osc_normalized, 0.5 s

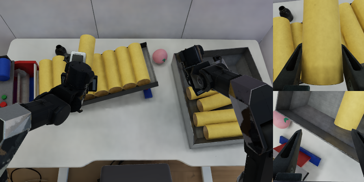R 423 -229 140, 52 -18 -84, -79 -46 -39, 75. L 410 164 208, 83 1 -55, -6 -99 -11, 54. Camera -7 3 863, 47 -2 -88, -2 -100 1

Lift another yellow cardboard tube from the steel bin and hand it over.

[0.024, -0.059, -0.097, 0.036, 0.293, -0.241, -0.57, 0.019, 0.117, 0.000, 0.123, 0.095, 0.253, 0.13]
